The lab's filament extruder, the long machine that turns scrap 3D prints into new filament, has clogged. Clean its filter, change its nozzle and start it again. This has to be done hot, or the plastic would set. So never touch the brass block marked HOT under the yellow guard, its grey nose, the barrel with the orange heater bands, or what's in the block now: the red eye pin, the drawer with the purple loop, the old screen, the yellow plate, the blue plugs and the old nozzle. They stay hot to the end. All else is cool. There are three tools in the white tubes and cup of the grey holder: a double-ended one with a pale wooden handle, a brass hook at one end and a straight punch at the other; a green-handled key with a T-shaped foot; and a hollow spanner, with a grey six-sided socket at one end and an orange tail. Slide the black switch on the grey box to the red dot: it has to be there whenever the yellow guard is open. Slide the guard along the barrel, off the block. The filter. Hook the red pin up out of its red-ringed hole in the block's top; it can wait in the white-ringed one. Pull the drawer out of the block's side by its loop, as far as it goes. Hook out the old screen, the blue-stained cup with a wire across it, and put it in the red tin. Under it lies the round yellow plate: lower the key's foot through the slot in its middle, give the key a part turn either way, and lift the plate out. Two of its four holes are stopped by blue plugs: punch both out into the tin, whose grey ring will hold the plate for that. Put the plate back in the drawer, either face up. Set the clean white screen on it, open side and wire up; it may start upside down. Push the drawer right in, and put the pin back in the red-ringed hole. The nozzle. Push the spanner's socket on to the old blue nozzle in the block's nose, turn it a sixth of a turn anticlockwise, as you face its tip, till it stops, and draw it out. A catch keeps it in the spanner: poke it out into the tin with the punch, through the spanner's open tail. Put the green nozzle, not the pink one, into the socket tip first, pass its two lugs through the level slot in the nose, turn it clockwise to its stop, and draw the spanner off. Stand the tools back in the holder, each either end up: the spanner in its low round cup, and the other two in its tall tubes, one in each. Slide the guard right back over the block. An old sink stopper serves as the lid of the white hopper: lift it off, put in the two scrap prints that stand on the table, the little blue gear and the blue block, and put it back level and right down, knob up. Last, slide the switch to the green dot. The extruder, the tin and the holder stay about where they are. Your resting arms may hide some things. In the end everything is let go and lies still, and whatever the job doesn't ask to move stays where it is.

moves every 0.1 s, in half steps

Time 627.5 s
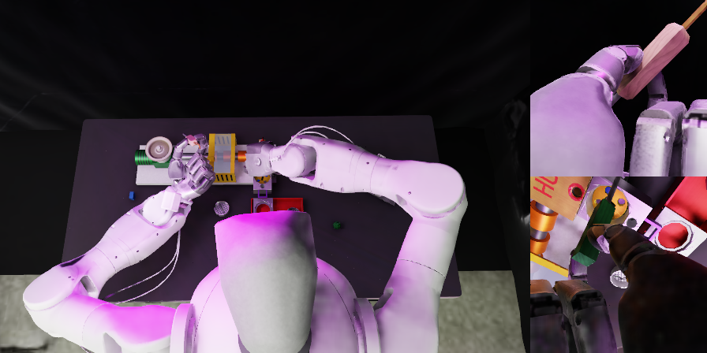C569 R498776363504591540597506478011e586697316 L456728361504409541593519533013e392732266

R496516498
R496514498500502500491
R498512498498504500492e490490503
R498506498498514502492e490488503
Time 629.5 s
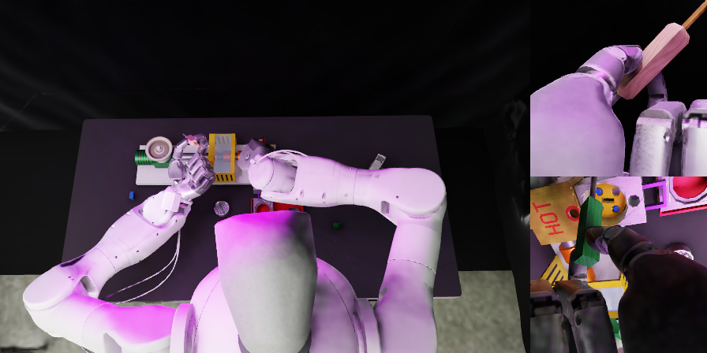C569 R497776363529592527557506418008e581707317 L456728361504409541593519533013e392732266

R502474500
R502472502
R502474502e506504498
R502476500e506506496
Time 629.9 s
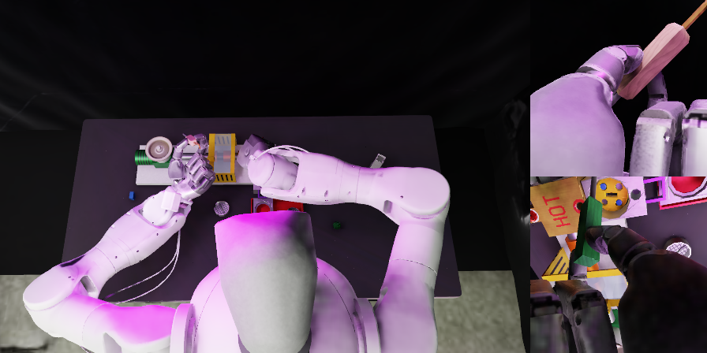C569 R497770363529592527557507418008e581706317 L456728361504409541593519533013e392732266

R502480500
R502490500
hold
hold
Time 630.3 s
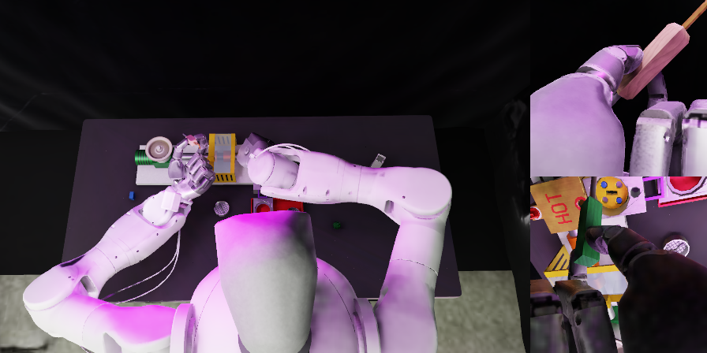C569 R498768363529592527557506418008e582706317 L456728361504409541593519533013e392732266

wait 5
R500498500e500502500
R494496500500500504494e504510498
R488492497499502512494e506522495
R484488497497504516494e511534491
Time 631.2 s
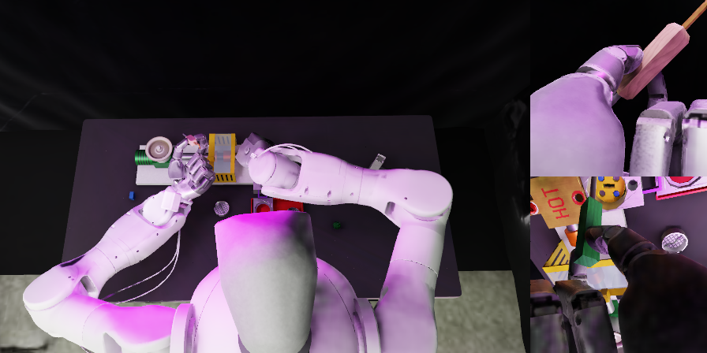C569 R496767363524593526556509418008e583710316 L456728361504409541593519533013e392732266

R486484501498506520494e513544487
R490482503498510524494e518550481
R499478508496514526494e520556478
R513476517498516526494e522560472
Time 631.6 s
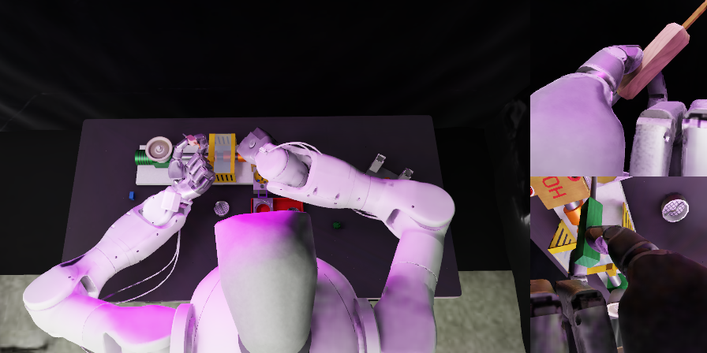C569 R495762364509597524547517413008e587721311 L456728361504409541593519533013e392732266

R528476524498520526494e525564464
R546478530498524526494e527564458
R565482537500528524494e528562452
R587488541500532522494e530560446
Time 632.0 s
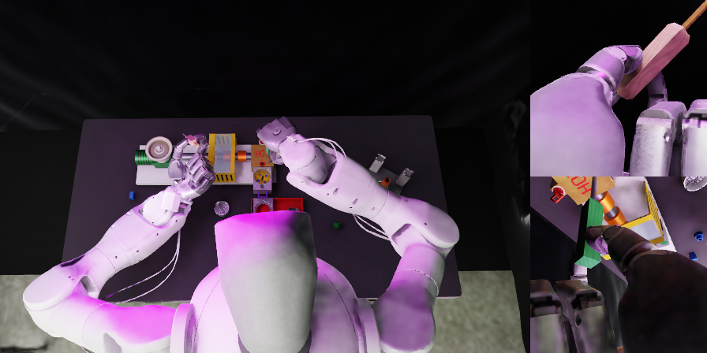C569 R506758371495597523526524406008e593734302 L456728361504409541593519533013e392732266

R605494541501536518494e531556440
R624500536503538514494e531550436
R638506531503538510494e532544432
R649510524502540506494e530536432
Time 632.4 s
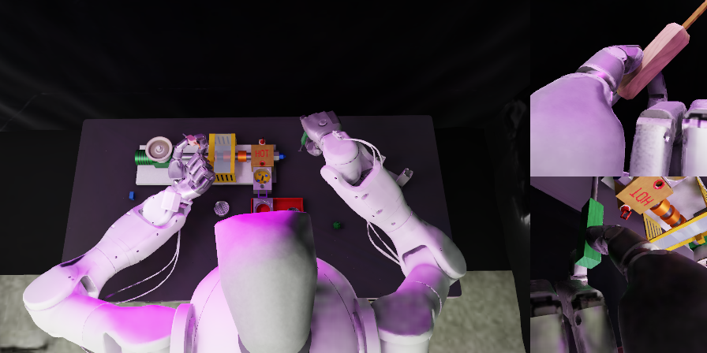C569 R533757379492596527496527404008e599744288 L456728361504409541593519533013e392732266

R652512512502538502494e527530434
R652512504502536498494e527524434
R647512496502534496494e525516440
R637510487502532494494e523512444
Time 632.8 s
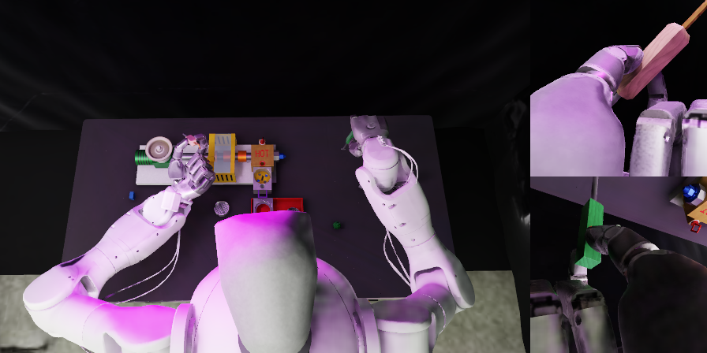C569 R565760379501595530471529409008e605749275 L456728361504409541593519533013e392732266

R624506482501528492494e520508449
R608504481501524492494e515504459
R586500483500520494494e513502465
R561500487500514496494e510500477
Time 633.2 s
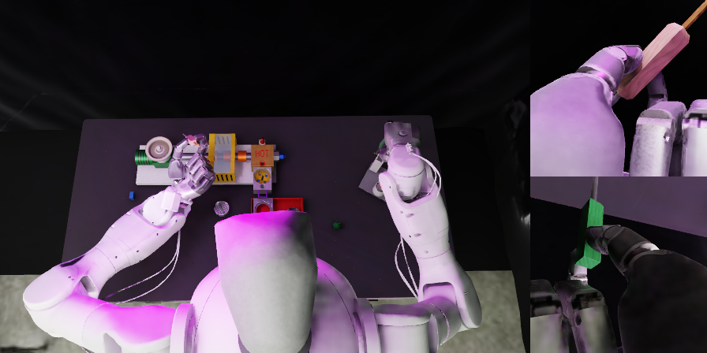C569 R586760376511595529458531415008e608749267 L456728361504409541593519533013e392732266

R535500491500508496494e505500484
R512500497e502500494
R504500500
hold
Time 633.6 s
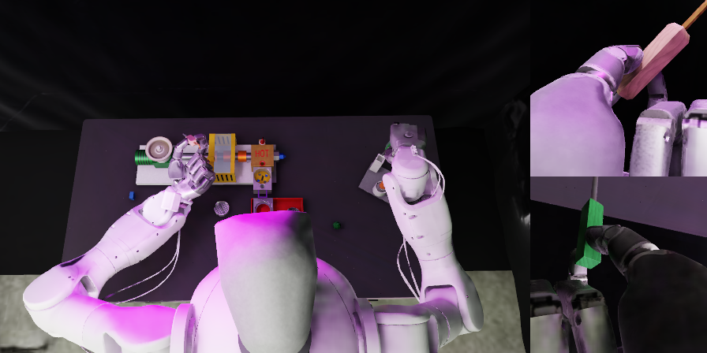C569 R589760375513595529457532416008e609749266 L456728361504409541593519533013e392732266

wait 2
R500504500500496500494
R500510502498490498494
R500522502494486498494
R500526502492484497494
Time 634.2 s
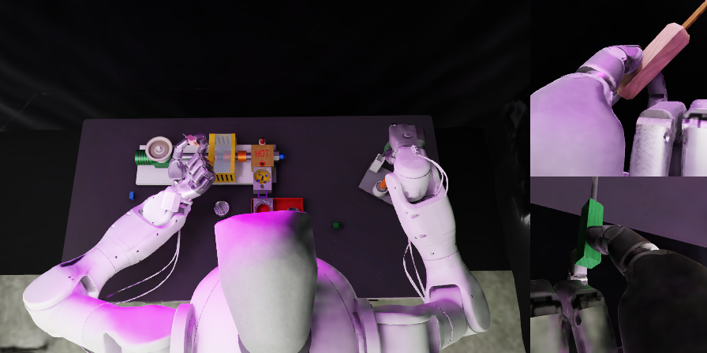C569 R588764375512595527464530412008e611747265 L456728361504409541593519533013e392732266

R502516502496490498494
R502516502e514486497
R500526500e510490495
R502528498
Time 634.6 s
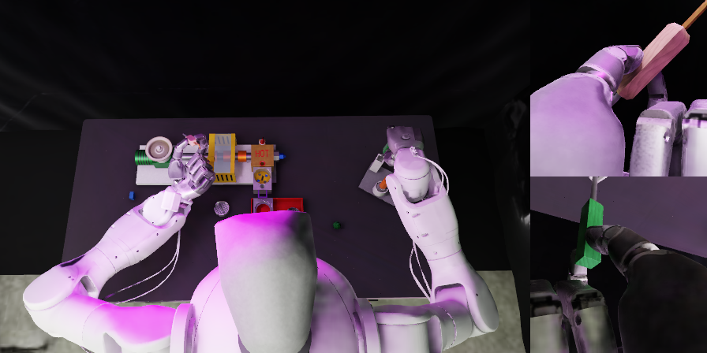C569 R589768376511596527467529410008e613745265 L456728361504409541593519533013e392732266

R500528498
R500530500
R498530500
R498528498
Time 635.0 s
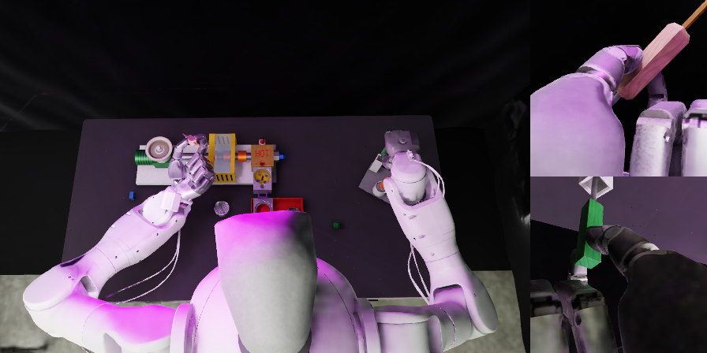C569 R589774376512596527466529411008e613745263 L455728361504409541593519533013e392732266

R500530498
R500530500
R498528500
R498528500e506492500
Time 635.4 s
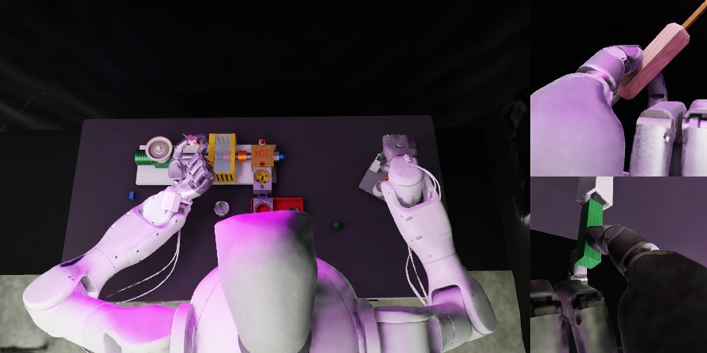C569 R588780376511596527467529410008e612746263 L455728361504409541593519533013e392732266

R498526500e508490501
R502516500
R500522496
R498522496
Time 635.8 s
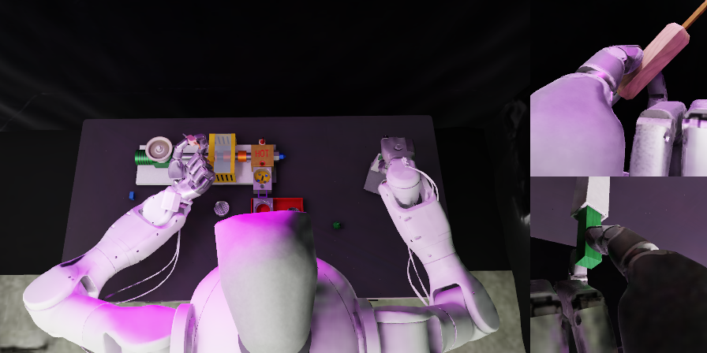C569 R589783376512596527466530411008e613745263 L455728361504409541593519533013e392732266

R498512498
R500508500
R500508498
R498506498498500500528e506492502
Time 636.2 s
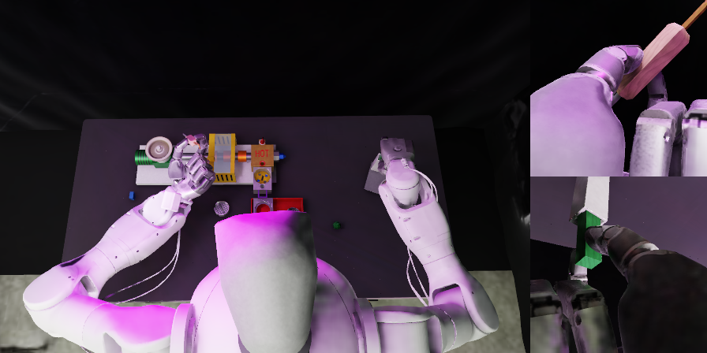C569 R589785376512596527466530411010e613745263 L455728361504409541593519533013e392732266

R498504498498500500528e506492502
R500502498500500500520
hold
hold
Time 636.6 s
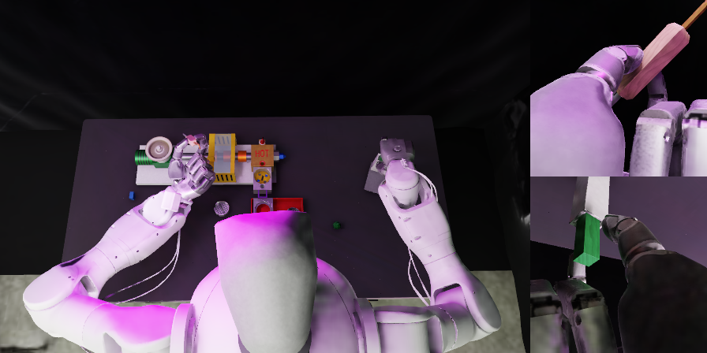C569 R589785376512596527466529411032e614745263 L455728361504409541593519533013e392732266

hold
hold
R500494498
R498486496
R498480494
